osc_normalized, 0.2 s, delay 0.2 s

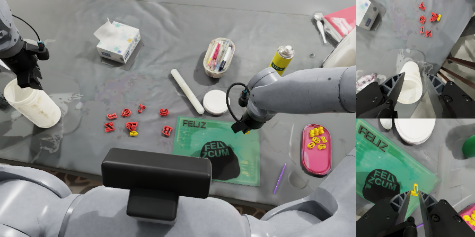R 357 -214 77, 0 -1 -100, 58 -82 1, 16. L 368 428 229, 0 0 -100, -92 -39 0, 39. Camera 5 -28 864, 42 5 -90, 12 -99 0

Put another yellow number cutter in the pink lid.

[-0.025, -0.344, -0.005, 0.000, 0.004, -0.131, 0.68, 0.000, 0.000, 0.000, 0.000, 0.000, 0.000, 0.07]
